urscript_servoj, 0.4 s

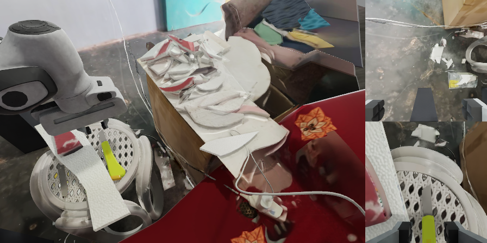R joints 13 19 3 -143 -2 162 -28, 447 -208 72, 0 0 -100, 100 2 0, 33. L joints 0 -37 0 -159 -1 120 44, 329 334 311, -2 -1 -100, 1 -100 1, 78. Camera 536 -604 492, 27 57 -78, 90 -43 0
servoj([0.2316, 0.3346, 0.0456, -2.4954, -0.0342, 2.8279, -0.4949]) # right
rq_move(146) # right
servoj([-0.0063, -0.6503, -0.0078, -2.7666, -0.0131, 2.0954, 0.7724]) # left
rq_move(0) # left

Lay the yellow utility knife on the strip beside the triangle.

servoj([0.2558, 0.3515, 0.0300, -2.4771, -0.0331, 2.8291, -0.4911]) # right
rq_move(139) # right
